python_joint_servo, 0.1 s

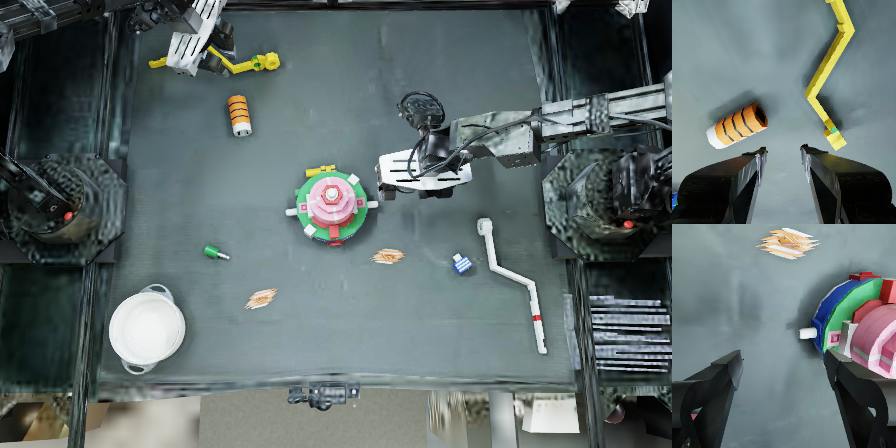R joints -5 -2 37 6 38 76, 9 -115 80, -4 27 -96, -10 96 27, 66. L joints 50 6 25 -17 53 -102, 248 187 95, -7 -27 -96, 95 -31 2, 26. Camera -264 -1 990, 24 0 -97, -1 -100 0
right.servo_j([-0.090, -0.027, 0.643, 0.097, 0.665, 1.327])
right.gripper.move(0.066)
left.servo_j([0.871, 0.097, 0.438, -0.300, 0.926, -1.783])
left.gripper.move(0.026)

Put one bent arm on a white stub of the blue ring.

right.servo_j([-0.101, -0.025, 0.658, 0.094, 0.663, 1.328])
right.gripper.move(0.067)
left.servo_j([0.904, 0.131, 0.412, -0.321, 0.917, -1.937])
